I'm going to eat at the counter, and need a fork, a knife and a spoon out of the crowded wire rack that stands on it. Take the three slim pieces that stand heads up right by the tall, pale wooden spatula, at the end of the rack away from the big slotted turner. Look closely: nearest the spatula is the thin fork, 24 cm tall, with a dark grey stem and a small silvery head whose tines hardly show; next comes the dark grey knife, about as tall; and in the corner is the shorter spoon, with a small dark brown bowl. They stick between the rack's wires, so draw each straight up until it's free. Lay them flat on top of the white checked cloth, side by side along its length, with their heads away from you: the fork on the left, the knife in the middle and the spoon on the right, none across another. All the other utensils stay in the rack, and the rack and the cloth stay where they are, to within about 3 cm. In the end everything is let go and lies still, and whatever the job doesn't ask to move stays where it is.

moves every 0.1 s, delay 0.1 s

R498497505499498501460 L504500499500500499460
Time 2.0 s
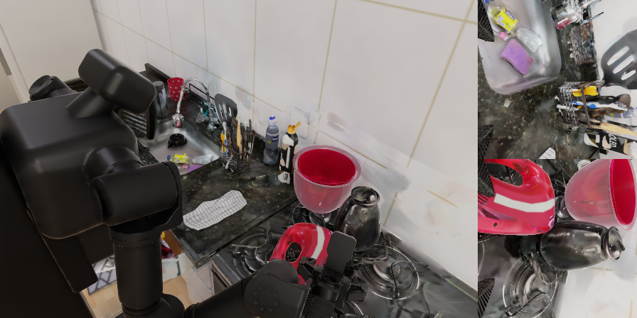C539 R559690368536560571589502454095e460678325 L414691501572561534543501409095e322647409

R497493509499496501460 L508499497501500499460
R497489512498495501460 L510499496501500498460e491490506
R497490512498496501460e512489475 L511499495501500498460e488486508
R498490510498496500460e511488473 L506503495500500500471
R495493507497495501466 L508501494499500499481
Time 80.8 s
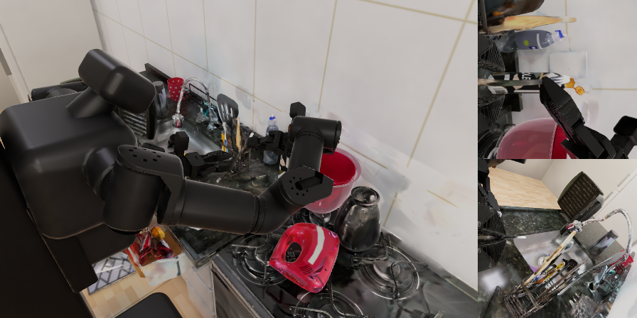C539 R501672478428543555566565537002e520633370 L493683472587516547547500412028e354671468

R497502497
R497501497499501501500
R497501497
R498502497
R497502497
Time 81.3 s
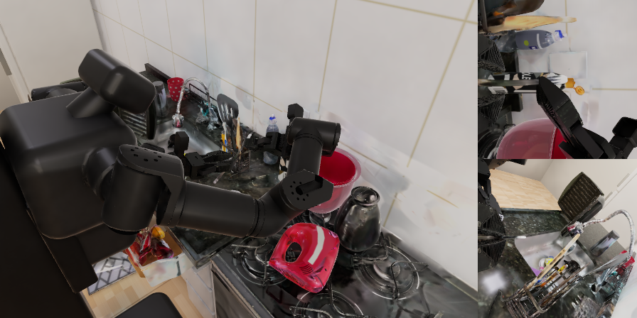C539 R499672477428542555566566536002e520635368 L493683472587516547547500412028e354671468

R497502497
R497501497500500501499
R497502496
R497502496
R498502497499501501499
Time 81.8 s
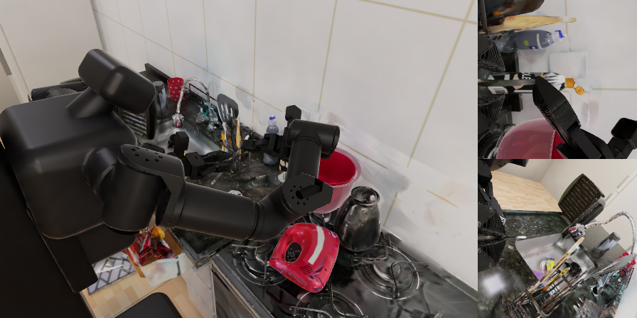C539 R497673475427542555566566536002e520636367 L493683472587516547547500412028e354671468

hold
hold
hold
hold
L500500500500500500471
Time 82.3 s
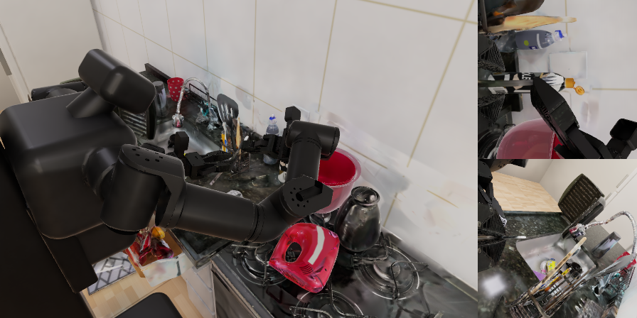C539 R497673475428542555565567535002e519636366 L493683472587516547547500412028e354671468

L500500500500500500471
L500500500500500500479
L500500501500500500490
L500500501500500500490
L500500501500500500490
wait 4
R500500500500500500530
R500500500500500500530
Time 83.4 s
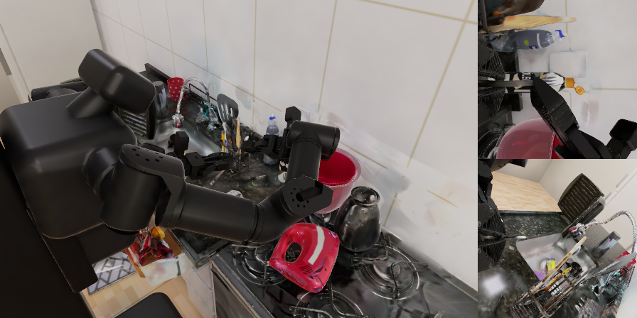C539 R497673475428542555565567535005e519636366 L493683472587516546547500412010e354671468

R500500500500500500525
R500500500500500500511
hold
hold
hold
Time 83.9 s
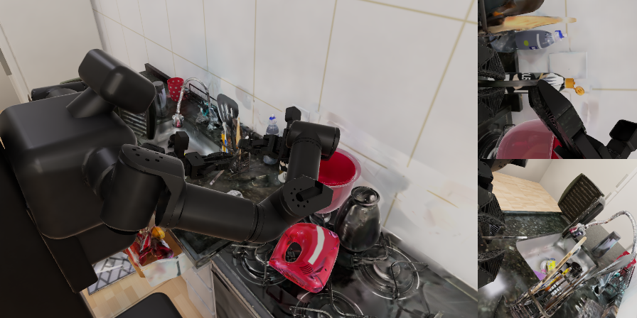C539 R497673475428542555565567535031e520636366 L493683472587516546547500412010e354671468

hold
R504498497 L496505497
R507496494 L493509496
R510495493 L491514494499500502490
R511494492 L492514494497499504490
R511494491 L493513494496499507490
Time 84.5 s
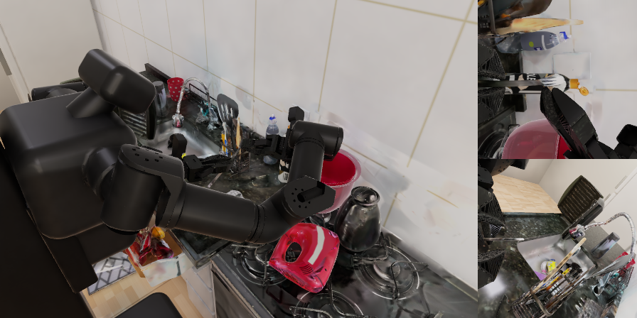C539 R500671472427541555565568535031e521635364 L490687471586518547548500412010e352670467

R511494490 L495511494495499507490
R510495490 L496508496496498506490
R508496492 L496507497497499505490
R507496491 L497506497496499505490
R507495489 L497506498496499506490
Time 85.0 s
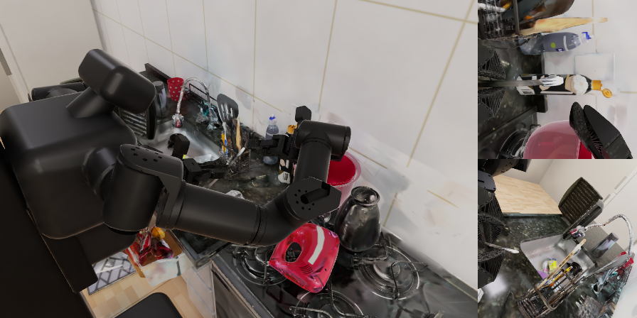C539 R504669468427541555565567535031e522633360 L488693469582532547550499413010e353671466

R509494488 L497506497496499506490
R508493488 L498504499496498506490e505506492
R508493488 L498505498496498506490e506507491
R508493488 L498505498496498505490
R508493488 L497507498496499506490
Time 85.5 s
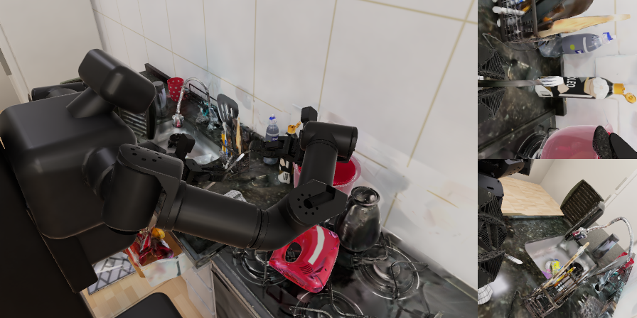C539 R507666462427541555565567535031e523631356 L486698468576545546552499415010e356674464

R507493488 L497506498496499506490
R507493488 L498504499496499505490
R508494488 L498505498496499505490
R505496493 L497507499496498507490
R503498498 L497509498495498509490
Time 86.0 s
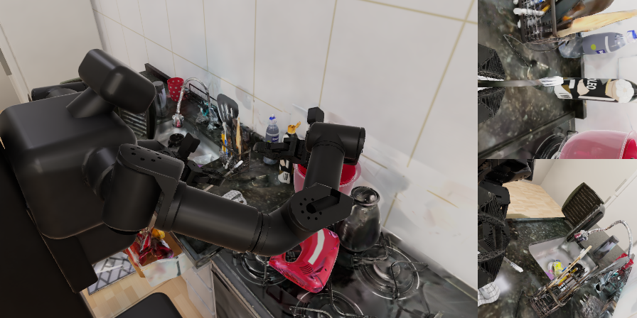C539 R511663456427541555565567535031e524630352 L483703466569558543554499416010e360676461

L497510498494498509490
Re499504502 L499506500496498506490e514509485
L499507500496498506490e514509482
R498500501 L496511497495498508490
L495512497494498509490
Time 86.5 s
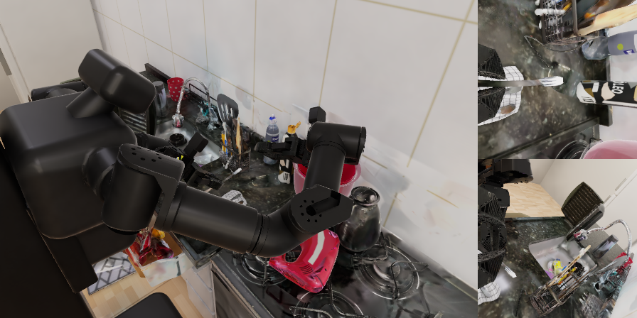C539 R511663456428541555565567535031e524630351 L480708464558572539556499417010e367680456

L498509499495498506490
L500508501497498505490
L498510499498499505490
L499510498497499504490
L499510499497499503490
